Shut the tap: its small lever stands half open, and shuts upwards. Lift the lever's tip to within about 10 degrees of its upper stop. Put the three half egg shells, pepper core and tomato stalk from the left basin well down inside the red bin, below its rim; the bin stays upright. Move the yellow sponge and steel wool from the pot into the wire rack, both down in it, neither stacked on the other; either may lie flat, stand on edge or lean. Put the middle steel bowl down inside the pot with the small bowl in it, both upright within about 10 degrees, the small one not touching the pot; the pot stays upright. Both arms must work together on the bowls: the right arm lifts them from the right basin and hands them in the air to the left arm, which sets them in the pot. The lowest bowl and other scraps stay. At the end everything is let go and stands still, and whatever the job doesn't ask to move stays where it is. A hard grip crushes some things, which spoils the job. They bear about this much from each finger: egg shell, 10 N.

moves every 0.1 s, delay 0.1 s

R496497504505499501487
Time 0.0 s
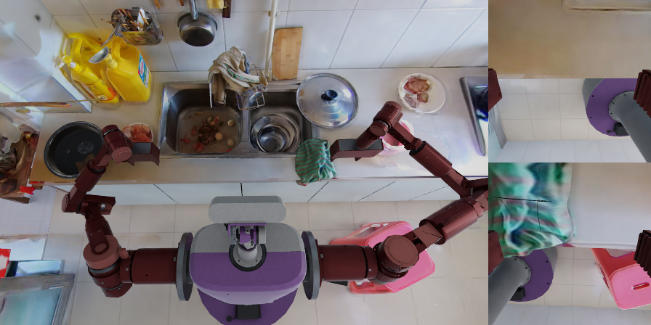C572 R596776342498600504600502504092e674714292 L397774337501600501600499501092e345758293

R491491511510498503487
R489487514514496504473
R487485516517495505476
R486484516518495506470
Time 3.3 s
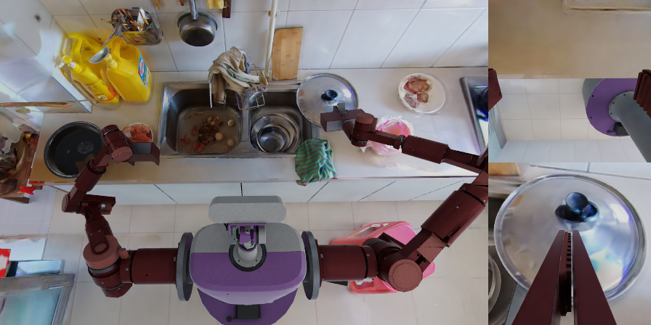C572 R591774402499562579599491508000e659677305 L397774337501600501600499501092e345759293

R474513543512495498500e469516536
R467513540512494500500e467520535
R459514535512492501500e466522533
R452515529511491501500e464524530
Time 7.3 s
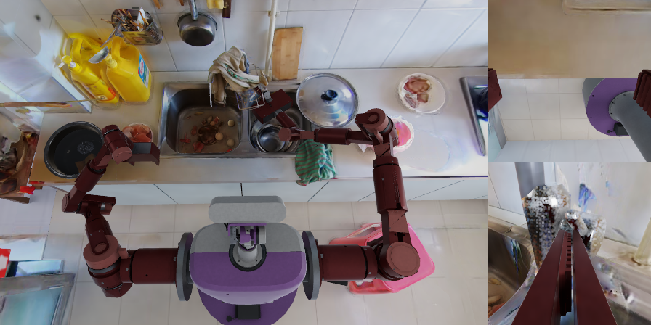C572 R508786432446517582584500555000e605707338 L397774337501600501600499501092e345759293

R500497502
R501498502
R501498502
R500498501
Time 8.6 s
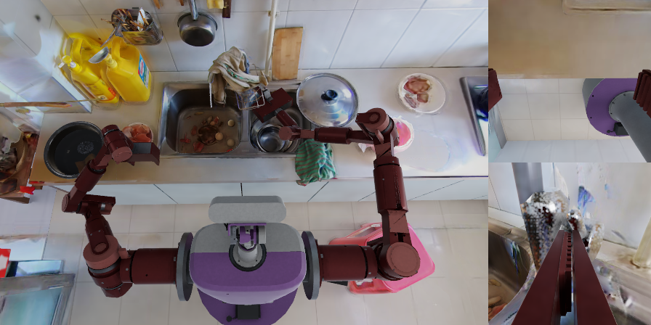C572 R509785432446517582584500555000e605706338 L397774337501600501600499501092e345759293

hold
hold
R504500496
R509501492
R510501490
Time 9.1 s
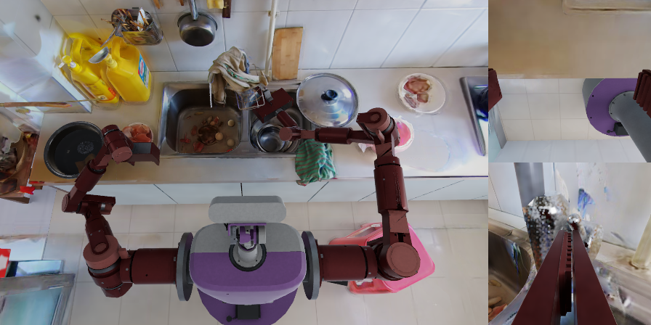C572 R509784431446517583584500555000e606705338 L397774337501600501600499501092e345759293

R509502491
R509500492499500500514
R509498491498500499510
R509497490
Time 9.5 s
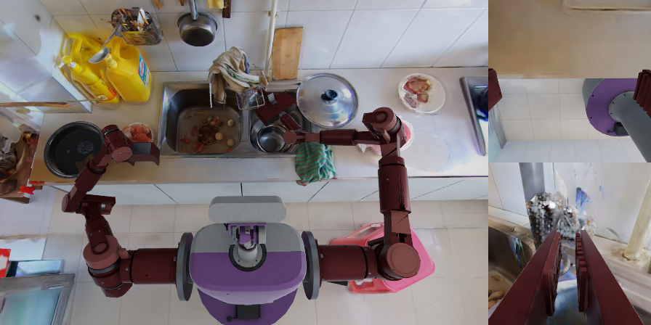C572 R513783428446517582584500555011e610703337 L397774337501600501600499501092e345759293

R510497490
R510497490498500499500
R509497490
R507497493
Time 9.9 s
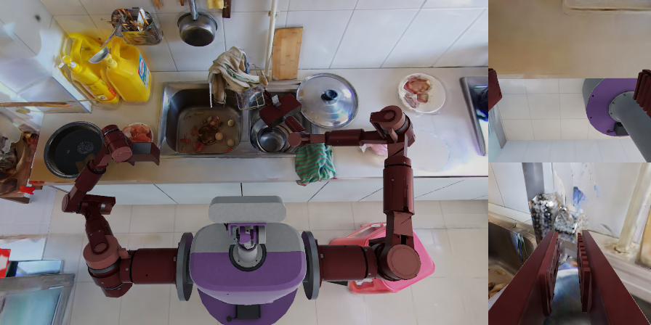C572 R517782423446519582584500555012e614698336 L397774337501600501600499501092e345759293

R514489483496500498518
R523479473493500496518
R526474472492500495523
R525474471492501495519
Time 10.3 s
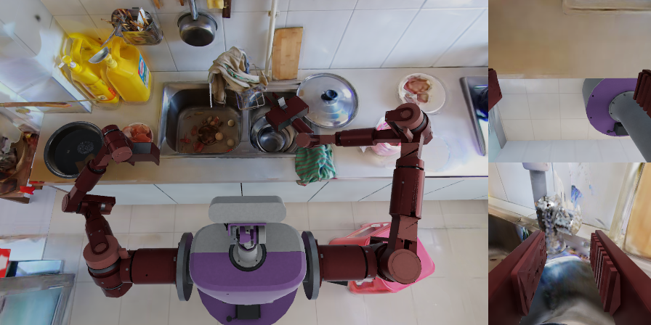C572 R523777416447526581584500555029e619688333 L397774337501600501600499501092e345759293

R520478477494501497515
R515483483496500498511
R508491491
R502498498
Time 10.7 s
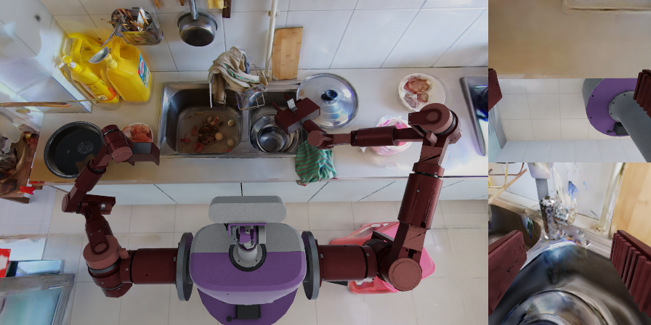C572 R532768406449536578584500555058e624669325 L397774337501600501600499501092e345759293

hold
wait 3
R501500500e500499500
R503498502500502500500e501500500
R504497505501505499500e502503500
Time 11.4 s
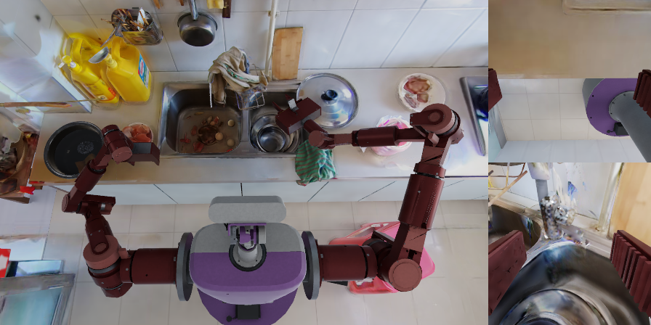C572 R533768406450537578584500554058e625668324 L397774337501600501600499501092e345759293

R507496506501507499500e504506501
R510496506500508499500e506507500
R514497507500510499500e507508500
R517499506498512498500e507510501
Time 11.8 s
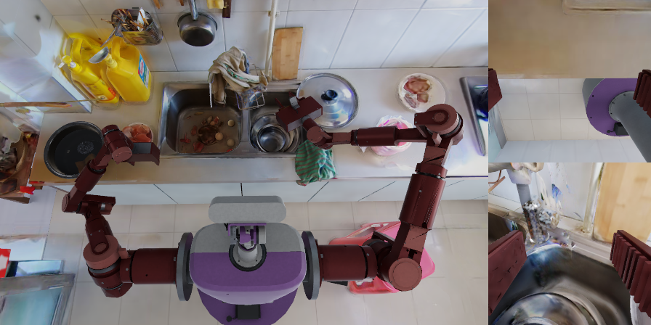C572 R537766409459537584589497545058e627671325 L397774337501600501600499501092e345759293

R520502503496512496500e508510500
R522505499495513494500e509511500
R523509494492513493500e509513501
R523512488489511492500e510513500
